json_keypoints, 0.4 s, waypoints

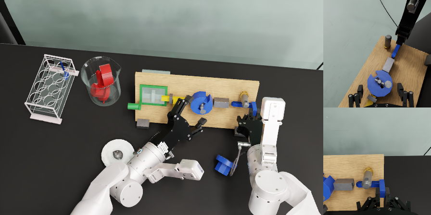R 642 -200 104, 90 3 -43, 3 -100 -1, 10. L 633 -54 98, 81 -58 3, -34 -51 -79, 71. Camera 192 -28 1007, 44 6 -90, 13 -99 0
{"right": {"points": [533.3, -203.6, 155.2, 641.3, -184.8, 104.2, 642.3, -214.3, 104.0]}, "left": {"points": [535.0, 15.2, 95.0, 617.1, -77.7, 62.4, 648.0, -31.2, 133.9]}}

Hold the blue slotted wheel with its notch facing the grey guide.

{"right": {"points": [533.5, -203.5, 155.5, 641.6, -189.4, 104.4, 642.3, -209.4, 104.2]}, "left": {"points": [545.9, 6.3, 93.9, 628.5, -86.8, 62.2, 659.4, -38.8, 133.4]}}
